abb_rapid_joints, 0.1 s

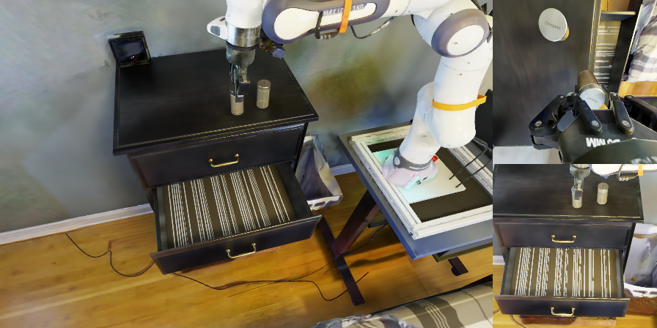R joints -19 13 4 -83 1 102 -16, 636 -164 116, 8 1 -100, -1 100 1, 45. Camera 785 508 658, -16 -59 -79, -97 24 2
MoveAbsJ [-18.5,13.3,4.1,-83.1,0.8,101.9,-16.2], vmax, fine, tool0;
g_MoveTo 44.7;

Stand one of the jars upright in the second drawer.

MoveAbsJ [-16.5,8.3,5.4,-91.1,0.5,105.2,-12.7], vmax, fine, tool0;
g_MoveTo 4.8;
